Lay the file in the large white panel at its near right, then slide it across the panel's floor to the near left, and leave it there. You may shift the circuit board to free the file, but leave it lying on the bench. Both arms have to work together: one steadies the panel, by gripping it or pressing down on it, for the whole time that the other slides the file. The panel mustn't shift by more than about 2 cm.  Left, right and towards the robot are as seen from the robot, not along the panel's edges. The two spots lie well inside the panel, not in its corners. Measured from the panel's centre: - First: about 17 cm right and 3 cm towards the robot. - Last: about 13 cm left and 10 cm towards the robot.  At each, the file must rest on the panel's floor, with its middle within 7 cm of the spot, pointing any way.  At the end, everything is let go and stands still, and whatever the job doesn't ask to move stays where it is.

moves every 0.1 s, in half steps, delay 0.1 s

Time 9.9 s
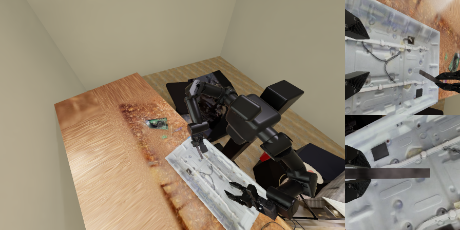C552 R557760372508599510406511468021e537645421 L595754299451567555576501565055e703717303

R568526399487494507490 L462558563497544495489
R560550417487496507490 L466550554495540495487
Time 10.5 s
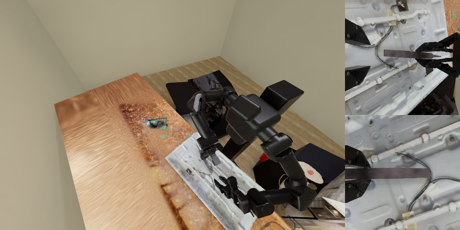C552 R570773353500600500407500464021e540658405 L587767313474570566593500537037e688717289

R509506496
R503498495
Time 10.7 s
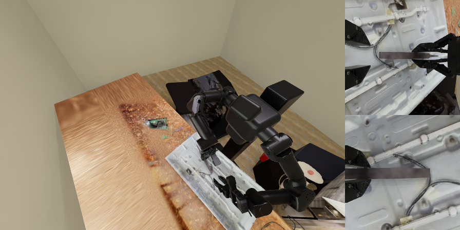C552 R571774353500600500407500464021e539660405 L587767313475571566593500535036e687717288

R501500496
R501500496
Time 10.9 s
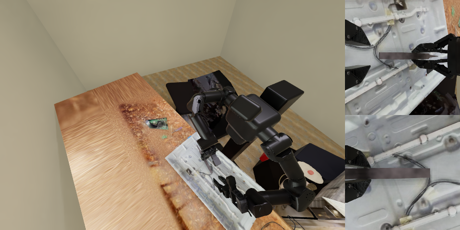C552 R571774353501600499407500464021e539660405 L587767313475571566594500535036e687717288

R501500496
R501500498
R501500498
hold
R503500497
R503500497
R501498498
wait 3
R502510500
R505520503
R505522505
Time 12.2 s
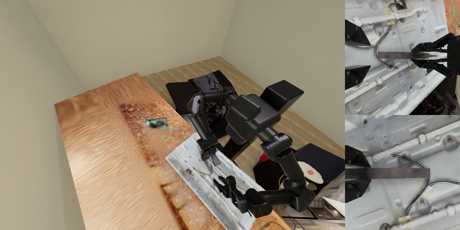C552 R571776352501600499406500465021e539661405 L587768313475571566594500535036e687717288

R503520503e495542503
R500512500500500502516e495536505
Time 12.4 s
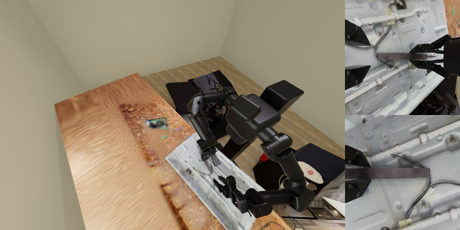C552 R571778353500600499407499464021e539664405 L587768313475571566594500535036e687717288

R506506501501500498516
R504500499501500498514
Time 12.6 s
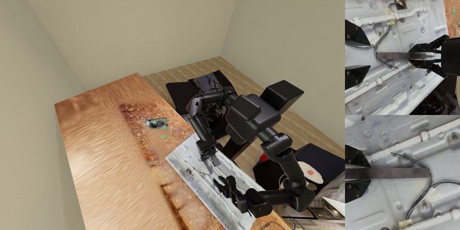C552 R571778353500600499407500464026e538666405 L587768313475571566594500535036e687717288

R502500500500500500506
hold
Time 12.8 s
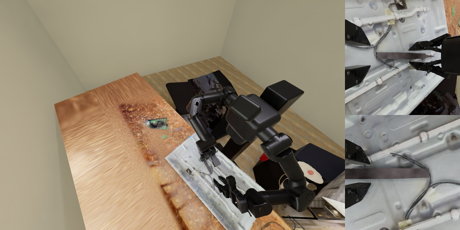C552 R571778353501600500406500465035e538666405 L587768313475571566594500535036e687717288

hold
hold
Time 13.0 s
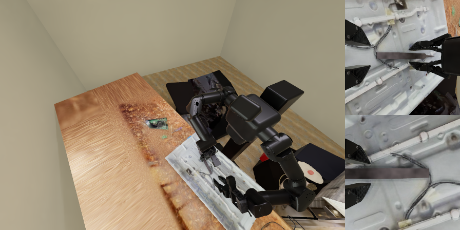C552 R571778353500600499407500464036e538666405 L587768313475571566594500535036e687717288

hold
R502488501500504500500 L498500507
R500474502500508500500 L495502514
R463470509500520500500 L490504533
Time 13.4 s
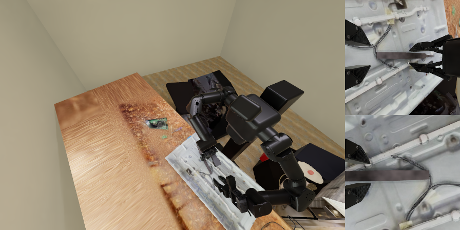C552 R572776353501600500406501467036e538665406 L587768314476571566594500535036e687717288

R429472519498532500500e473496560 L483504547
R398486529499538502500e471508575 L477504567
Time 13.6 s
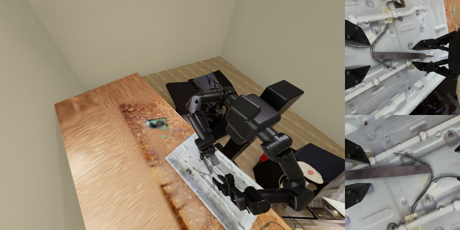C552 R566773355500600499403500477036e536664411 L585769319476571566594499535036e686719289

R391502535500538500500 L472506579
R407520533502534500500 L471504585
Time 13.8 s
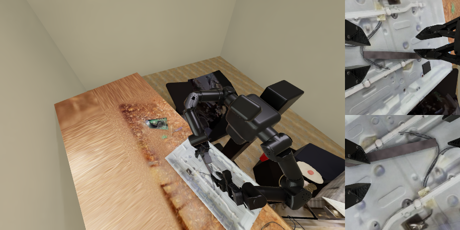C552 R555772358501600499400501491036e533665418 L583770326475571566593499536036e684721290

R425530529502532500500 L471504585
R463532517500522500500 L475514568
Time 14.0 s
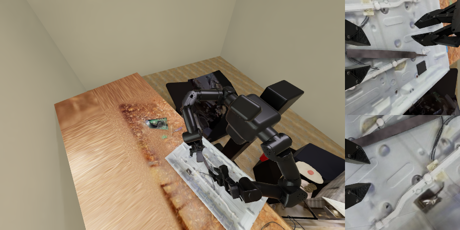C552 R549774360500600499400500499036e532666422 L581771332476571566593499536036e682723291

R486528510500512500500 L482522552
R501520504 L488522528
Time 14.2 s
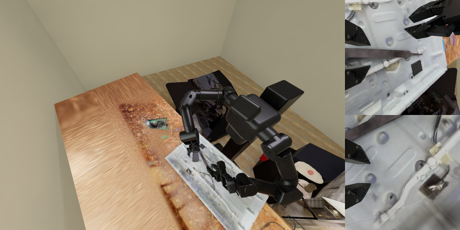C552 R546778362500600499400500506036e532668424 L578773339475571566594500535036e680726293

R499514502 L494518516
R498508500 L495510505
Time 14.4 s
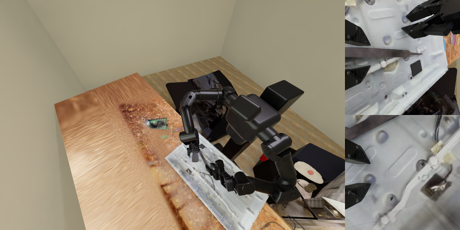C552 R545779362501600499400501507036e532669424 L578775341475571566594500535036e679727294

R499504502 L499502502
R499504502
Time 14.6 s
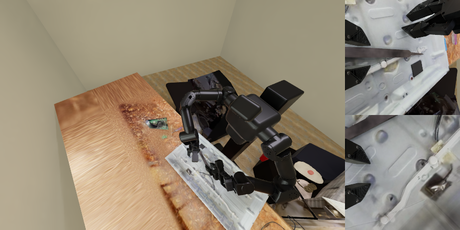C552 R546779362501600499400501507036e532669424 L578776341476571566594500535036e679727294

R499504502
R499504502
R499504502
R499504502
R499504502
R499504502
R499504502 L498500500
R499504502 L496502501
R499504502 L496504499
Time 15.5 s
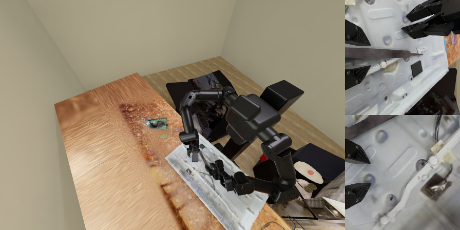C552 R546779362501600499400501507036e532669424 L577776341475571566594500535036e679727294

R499504502 L496504499
R499504502 L496504499
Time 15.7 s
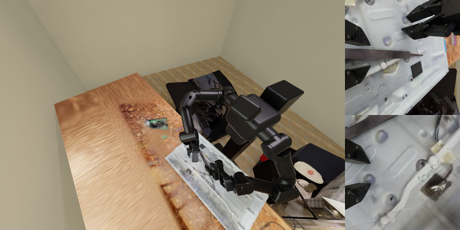C552 R546779362501600499400501507036e532669424 L577776341475571566594500535036e678727294

R499504502 L498506500
R499504502 L498504500
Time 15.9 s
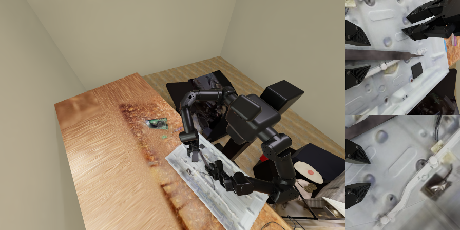C552 R546779362501600499400501507036e532669424 L576776341475571566594500535036e678728294

R499504502 L500504500
R499504502 L500506500
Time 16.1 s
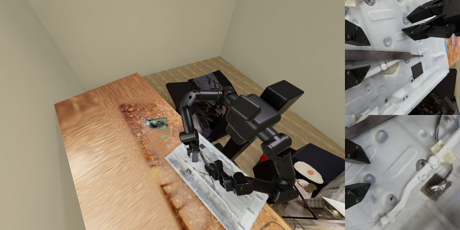C552 R546779362501600499400501507036e532669424 L576777341475571566594500535036e678728294

R499504502 L500508500
R499504502 L500508500
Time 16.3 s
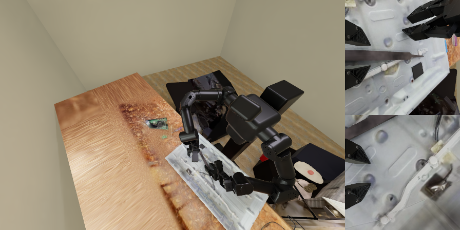C552 R546779362501600499400501507036e532669424 L576777341475571566594500535036e678728294

R499504502 L500506500
R499504502 L500506500
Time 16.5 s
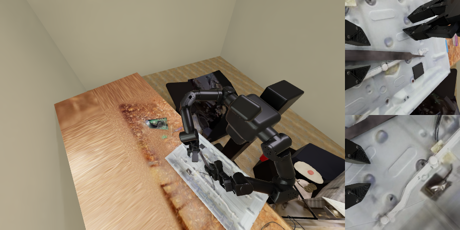C552 R546779362501600499400501507036e532669424 L576777341475571566594500535036e678728294

R499504502 L500508500
R499504502 L500500500
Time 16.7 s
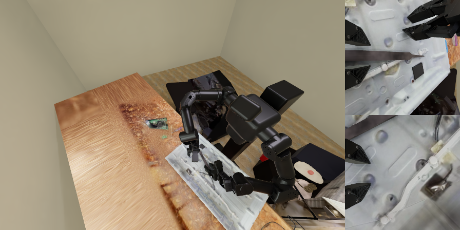C552 R546779362501600499400501507036e532669424 L576777341475570566594500535036e678728294

R499504502
R499504502
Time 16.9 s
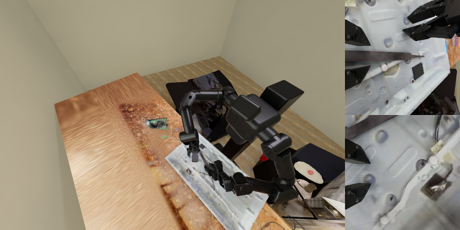C552 R546779362501600499400501507036e532669424 L576777341475570566594500535036e678728294

R499504502
R499504502 L500500500500500500464
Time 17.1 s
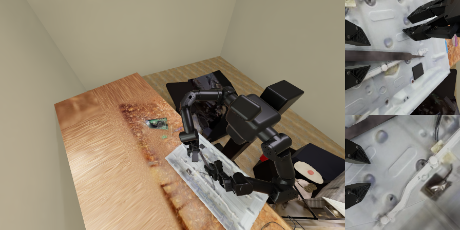C552 R546779362501600499400501507036e532669424 L576777341475571566594500535036e678728294

R499504502 L500498500500500502464
R499504502 L500498500500500500474
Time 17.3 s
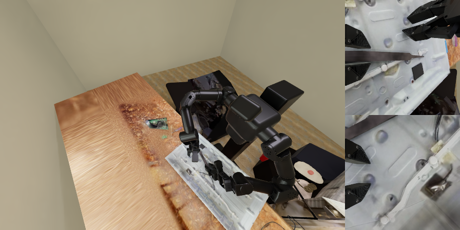C552 R546779362501600499400501507036e532669424 L576777341475570566594501535020e678728294

R499504502 L502500500500500500480
R499504502 L500500500500500500480
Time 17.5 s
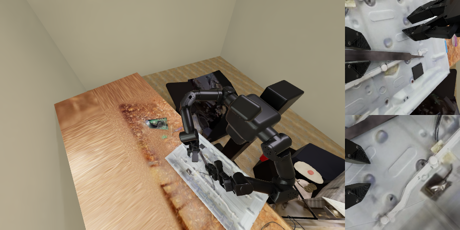C552 R546779362501600499400501507036e532669424 L576777341475570566594500535020e678728294

R499504502 L500500500500500500480
R499504502
R499504502
R499504502
R499504502
R499504502 L510500489
R499504502 L522498480498496499490
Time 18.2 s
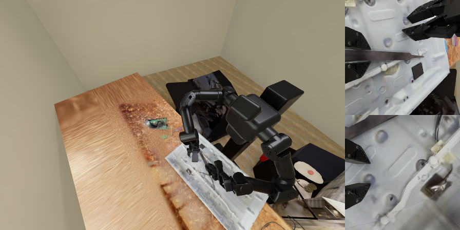C552 R546779362501600499400501507036e532669424 L577777341475570566594500535020e679727294

R499504502 L539500464498492499490
R499504502 L553502456498490499490
